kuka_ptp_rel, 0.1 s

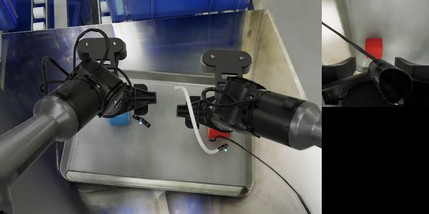R joints 42 105 -73 -29 51 69, 354 -108 76, 44 -10 -89, 20 98 -1, 80. L joints -32 114 -82 18 41 -38, 412 87 71, 44 -5 -90, 12 99 0, 80. Camera 8 54 710, 51 -7 -86, -14 -99 0

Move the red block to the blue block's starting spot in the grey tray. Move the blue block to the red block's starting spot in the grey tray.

R: PTP_REL {A1 -0.15, A2 0.83, A3 1.33, A4 -1.05, A5 -1.87, A6 1.35}
R: GRIP(73.3)
L: PTP_REL {A1 -0.10, A2 0.82, A3 0.87, A4 0.89, A5 -1.65, A6 -1.07}
L: GRIP(73.4)
